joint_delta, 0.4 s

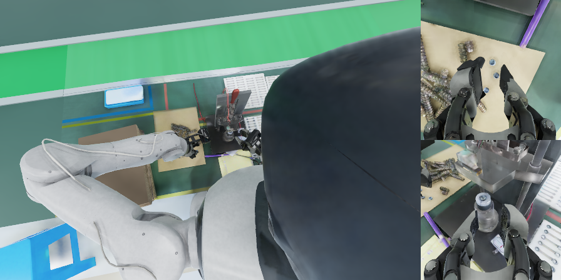R joints -57 -29 1 -123 -45 34 -14, 315 -54 110, 74 62 -26, 64 -77 1, 31. L joints -14 -39 49 -118 24 -2 -27, 292 166 42, 9 -33 -94, -97 -26 0, 19. Camera 107 119 871, 26 -4 -96, -17 -99 0

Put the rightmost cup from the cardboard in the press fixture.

R509472505514500504520501 L520486501517506507513499
